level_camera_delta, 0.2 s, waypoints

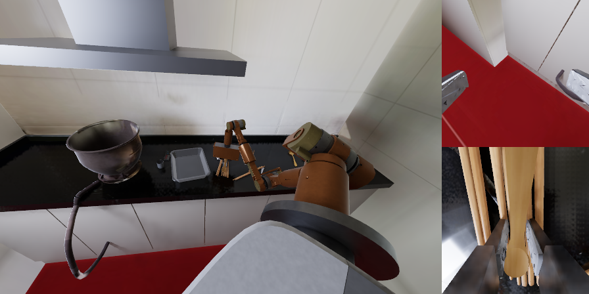R 75 660 711, 0 100 0, 98 0 -17, 14. L -747 769 36, -54 65 53, 68 -3 73, 84. Base. Head -47 38. Camera 681, 4 59 81, 100 -7 0

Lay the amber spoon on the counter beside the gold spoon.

R500497498499500500486 L500500500 B500500500
